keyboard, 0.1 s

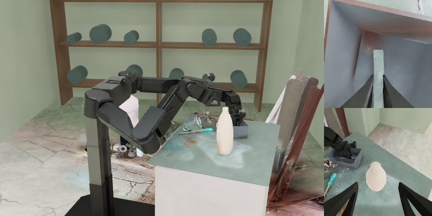R 249 506 1473, 79 54 29, 35 0 -94, 65. L 422 762 1736, 11 95 -30, -95 1 -32, 14. Base. Camera 787, 0 34 94, 100 0 0

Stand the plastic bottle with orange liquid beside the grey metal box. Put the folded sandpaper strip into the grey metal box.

L> z12
